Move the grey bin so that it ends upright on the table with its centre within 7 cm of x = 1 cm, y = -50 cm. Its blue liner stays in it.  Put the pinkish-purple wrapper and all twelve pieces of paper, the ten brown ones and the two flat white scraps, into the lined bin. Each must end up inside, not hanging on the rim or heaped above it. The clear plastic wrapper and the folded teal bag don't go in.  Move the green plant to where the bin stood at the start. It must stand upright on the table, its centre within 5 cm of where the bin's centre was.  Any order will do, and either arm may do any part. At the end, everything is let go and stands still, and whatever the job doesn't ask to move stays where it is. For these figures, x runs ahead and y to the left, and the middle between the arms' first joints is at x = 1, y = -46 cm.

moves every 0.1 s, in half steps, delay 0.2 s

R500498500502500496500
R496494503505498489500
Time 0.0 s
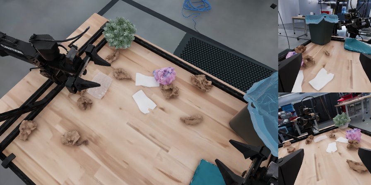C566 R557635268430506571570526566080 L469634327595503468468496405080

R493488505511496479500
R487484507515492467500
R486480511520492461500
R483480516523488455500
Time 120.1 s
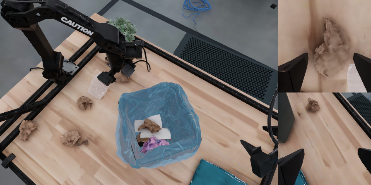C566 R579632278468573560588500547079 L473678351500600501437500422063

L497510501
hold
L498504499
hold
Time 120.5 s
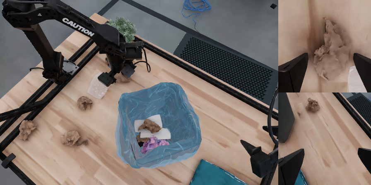C566 R579632278468573560588500547079 L474679351500600501437501422063

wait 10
L497504501499500502495
L497504501499500502495
L499502502500500500490
L500502500500500500490
L497504501502500501490
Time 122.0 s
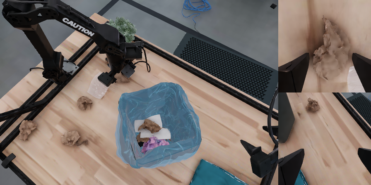C566 R579632278468573560588500547079 L474679351500600500437500422058

L497504501502500501490
L497502501499500502490
L501498503500498500490
L499496502500498500490
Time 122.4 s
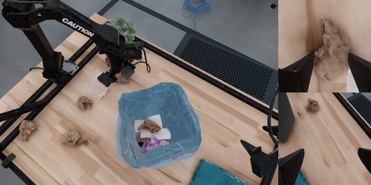C566 R579632278468573560588500547079 L473679351500600500437500422044

L498498499500500500490
L500500500500500500490
L500500500500500500495
L500498500500500500495
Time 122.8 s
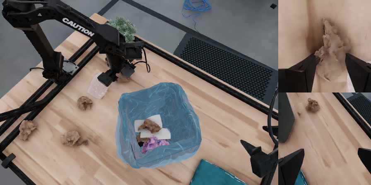C566 R579632278468573560588500547079 L473679351499600500437500422038

L506474492497500496495
L514450482496500495509
L522420471493498492500
L524404463490498493500
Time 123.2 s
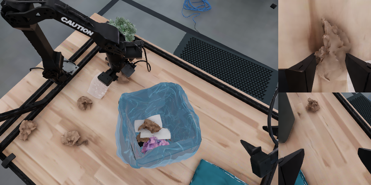C566 R579632278468573560588500547079 L474676350501600500437500422038

L524394461489498490500
L524396461488498489500
L524396458488498487500
L523396455488498487500
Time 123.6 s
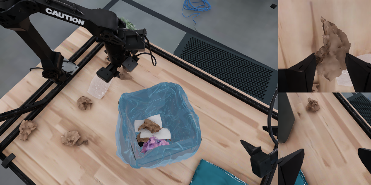C566 R579632278468573560588500547079 L480655342507599492438499421038

L524398454489500486500
L524400452489500486500
L529404447490500488500
L529406443490500488500
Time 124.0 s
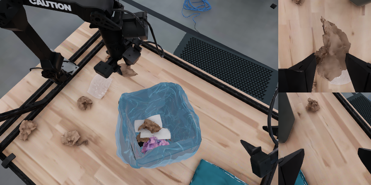C566 R579632278468573560588500547079 L485635333517597485438499421038

L533412436490500488500
L535416430490500488500
L534438432492500489500
L531456439494500490500
